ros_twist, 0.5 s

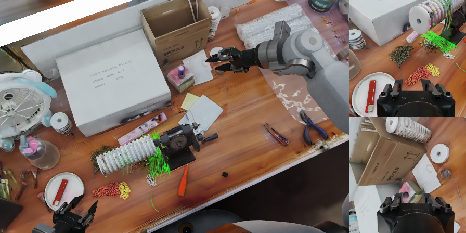R 533 -253 119, 50 50 -71, -44 -56 -71, 44. L 308 244 61, 48 -50 -72, -72 -69 0, 44. Camera 118 60 1018, 32 -14 -94, -40 -92 0

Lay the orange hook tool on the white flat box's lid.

right_twist: {linear: {x: -0.019, y: -0.032, z: -0.008}, angular: {x: -0.46, y: -0.41, z: 0.37}}
right_gripper: {position: 0.045}
left_twist: {linear: {x: -0.052, y: -0.135, z: -0.006}, angular: {x: -0.01, y: 0.00, z: -0.14}}
left_gripper: {position: 0.045}
